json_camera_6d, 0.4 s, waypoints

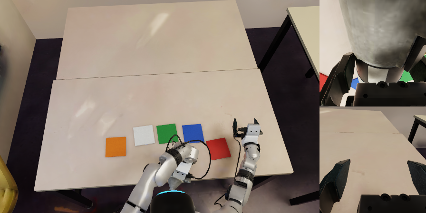R 383 63 1086, 4 -82 57, 100 2 -4, 82. L 99 230 1067, -4 27 96, -94 -34 6, 68. Camera 1085, 0 -48 -88
{"right": {"position": [0.383, 0.063, 1.086], "rotation": [-0.028, -0.572, -0.820, 0.999, 0.015, -0.045], "gripper": 0.082}, "left": {"position": [0.099, 0.230, 1.067], "rotation": [-0.348, 0.900, -0.262, -0.937, -0.345, 0.059], "gripper": 0.068}}

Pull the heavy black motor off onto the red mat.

{"right": {"position": [0.383, 0.063, 1.086], "rotation": [-0.028, -0.571, -0.820, 0.999, 0.016, -0.045], "gripper": 0.082}, "left": {"position": [0.107, 0.227, 1.066], "rotation": [-0.485, 0.850, -0.204, -0.875, -0.472, 0.111], "gripper": 0.050}}
